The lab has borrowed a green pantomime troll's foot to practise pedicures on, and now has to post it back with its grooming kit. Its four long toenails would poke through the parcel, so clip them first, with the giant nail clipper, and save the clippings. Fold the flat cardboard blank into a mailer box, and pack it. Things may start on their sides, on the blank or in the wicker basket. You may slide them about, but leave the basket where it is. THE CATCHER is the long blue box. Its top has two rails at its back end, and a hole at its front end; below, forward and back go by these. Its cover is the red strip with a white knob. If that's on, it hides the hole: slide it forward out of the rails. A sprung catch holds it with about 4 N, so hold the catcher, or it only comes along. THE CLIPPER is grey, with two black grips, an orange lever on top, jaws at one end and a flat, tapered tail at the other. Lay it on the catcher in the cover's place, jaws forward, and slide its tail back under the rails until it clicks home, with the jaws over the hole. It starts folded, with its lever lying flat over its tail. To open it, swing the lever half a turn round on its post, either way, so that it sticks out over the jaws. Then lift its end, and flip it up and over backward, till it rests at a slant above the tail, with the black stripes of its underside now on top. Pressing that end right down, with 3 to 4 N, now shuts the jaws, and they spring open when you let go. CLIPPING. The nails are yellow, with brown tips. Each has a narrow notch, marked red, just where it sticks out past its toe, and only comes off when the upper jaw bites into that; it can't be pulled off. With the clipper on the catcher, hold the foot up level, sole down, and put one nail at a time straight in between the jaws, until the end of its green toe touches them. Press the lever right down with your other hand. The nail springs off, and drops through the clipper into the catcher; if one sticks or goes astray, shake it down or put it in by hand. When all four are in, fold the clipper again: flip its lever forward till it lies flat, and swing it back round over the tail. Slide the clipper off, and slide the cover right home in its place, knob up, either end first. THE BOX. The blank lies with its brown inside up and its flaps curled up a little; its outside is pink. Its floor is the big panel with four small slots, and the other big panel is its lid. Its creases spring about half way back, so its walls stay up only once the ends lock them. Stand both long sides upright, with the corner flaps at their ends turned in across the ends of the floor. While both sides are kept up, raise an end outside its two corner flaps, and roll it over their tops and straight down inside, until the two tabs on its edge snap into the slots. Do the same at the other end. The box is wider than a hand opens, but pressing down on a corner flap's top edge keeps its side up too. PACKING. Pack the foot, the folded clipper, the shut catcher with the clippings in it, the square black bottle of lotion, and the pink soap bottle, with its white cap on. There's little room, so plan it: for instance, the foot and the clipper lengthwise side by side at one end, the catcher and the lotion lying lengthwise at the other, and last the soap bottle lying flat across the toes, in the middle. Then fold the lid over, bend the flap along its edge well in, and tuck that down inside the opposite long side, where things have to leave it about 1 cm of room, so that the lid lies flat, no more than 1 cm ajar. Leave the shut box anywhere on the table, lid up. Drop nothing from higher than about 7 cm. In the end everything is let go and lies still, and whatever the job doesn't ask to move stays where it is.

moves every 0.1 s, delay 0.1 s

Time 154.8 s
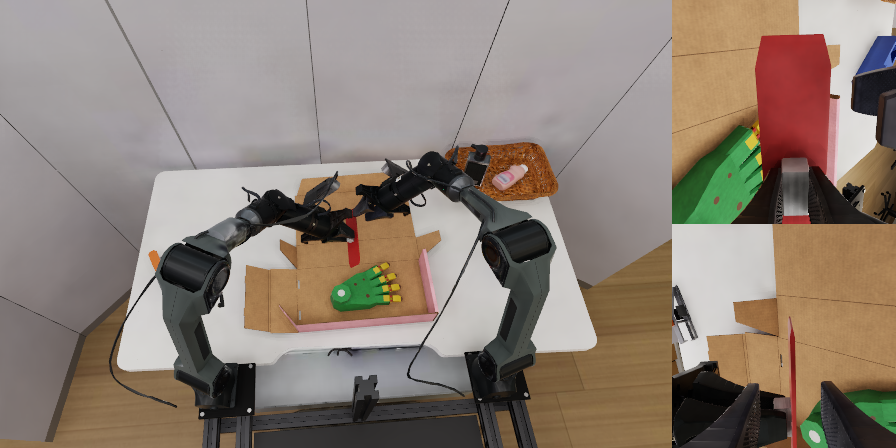C561 R509719375434575496575567503033 L503725363572569504569427503013

R499497501503499499500
R499497501503499499500
R499497501503498499500
R499497501503498500500
R499496502503499500500
R499497501503499500500
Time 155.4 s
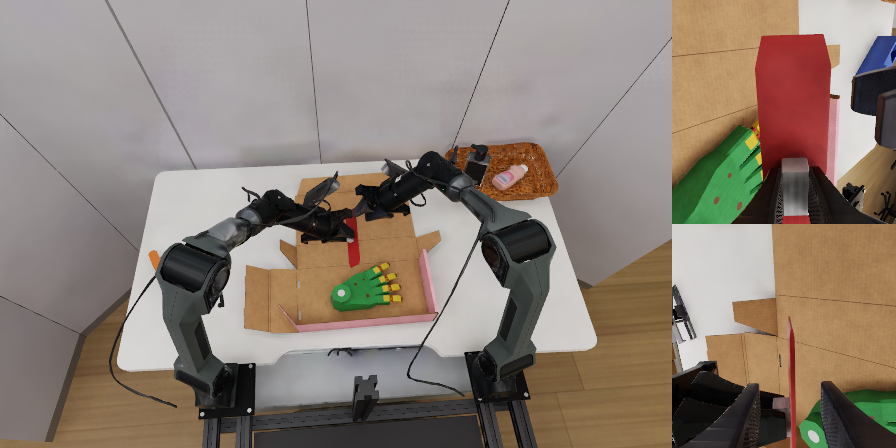C561 R509719375434575496575566503033 L503725363572569504569427503013

R499497501
R499497502
R499497502503499500500
R499497501
R499497501
R499497501
R499497501
R499497501503499500500
R499497502
R500497501
R500497501
R500497501
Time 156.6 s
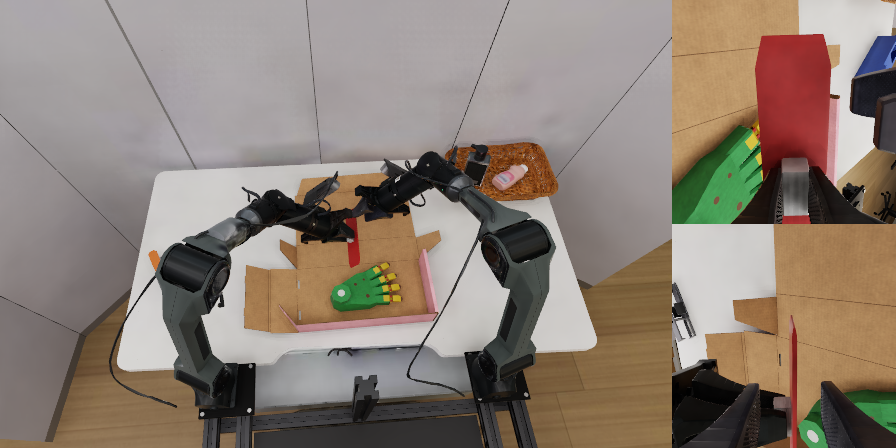C561 R509719374434575496575566505033 L503725363572569504569427503013

R500497501
R500497501
R500497501
R501498501
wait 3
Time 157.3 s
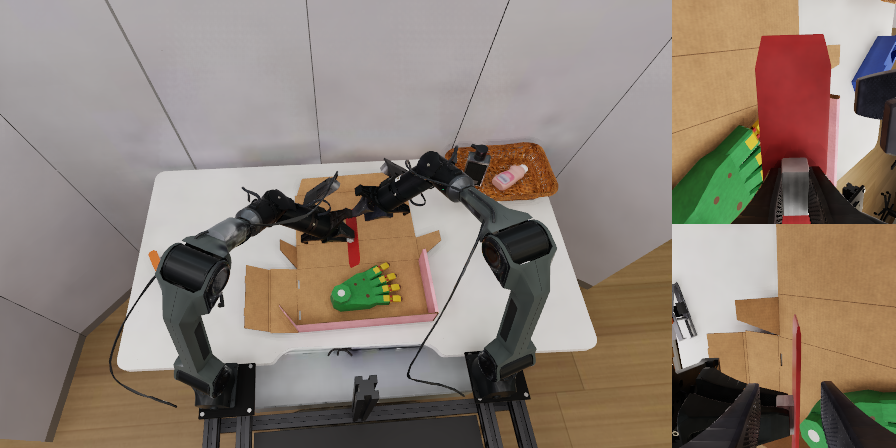C561 R508718374434575496575566505033 L503725363572569504569427503013

hold
R495507501498497497500
R490513500496495495500
R483521498493492493500
R481526495491490492500
R483525493491491492500
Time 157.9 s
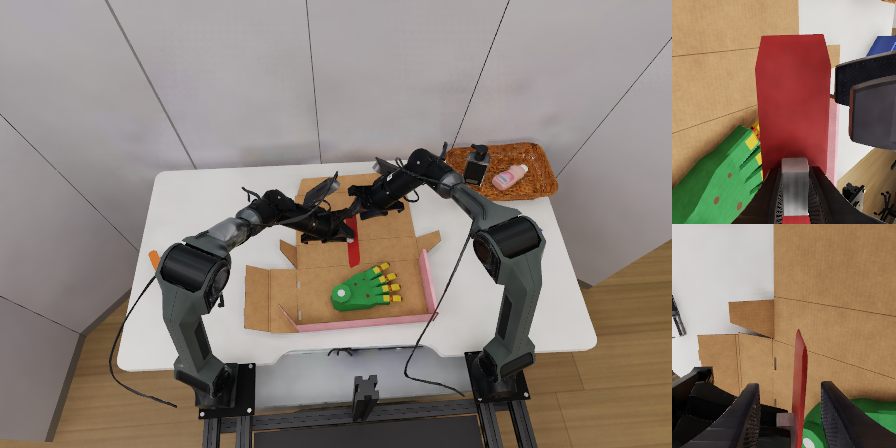C561 R505721376438578492577563509033 L503725363572569504569427503013

R487521493492493493500
R491517493493496495500
R493515493493498496500
R494513494494499497500
